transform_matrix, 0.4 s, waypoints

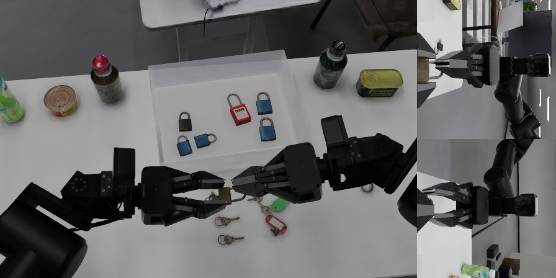R 394 -28 248, 2 96 -27, 100 -3 0, 0. L 386 15 235, -3 -99 -14, -100 3 -1, 29. Camera 142 55 870, 48 -5 -88, -11 -99 0
right matrix: 0.008 1.000 0.025 0.394 0.267 -0.026 0.963 -0.028 0.964 -0.001 -0.267 0.248; gripper: 0.000
left matrix: -0.010 -0.999 -0.030 0.386 -0.140 0.031 -0.990 0.015 0.990 -0.006 -0.141 0.235; gripper: 0.029

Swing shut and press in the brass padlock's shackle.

right matrix: 0.010 1.000 0.030 0.385 0.275 -0.032 0.961 -0.046 0.961 -0.001 -0.275 0.239
left matrix: -0.011 -1.000 -0.029 0.387 -0.139 0.030 -0.990 0.015 0.990 -0.007 -0.139 0.235; gripper: 0.018
